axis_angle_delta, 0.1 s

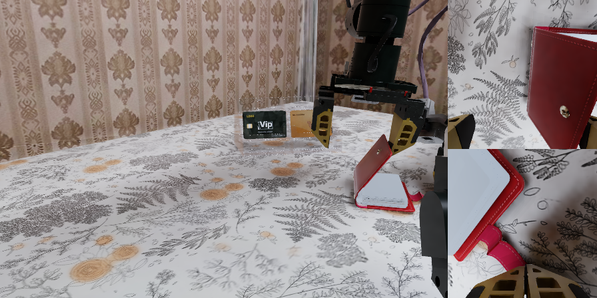R 124 -21 16, 30 34 -89, -25 -87 -42, 1. L 224 58 82, 6 6 -100, -84 -54 -8, 81. Camera -8 536 228, 69 -65 -30, -69 -73 0

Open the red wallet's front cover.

right position: 0.6 1.1 0.2; rotation: 0.86 -0.23 0.46 2.1; gripper: 0.0
left rotation: -0.77 -0.64 0.00 0.1; gripper: 8.1
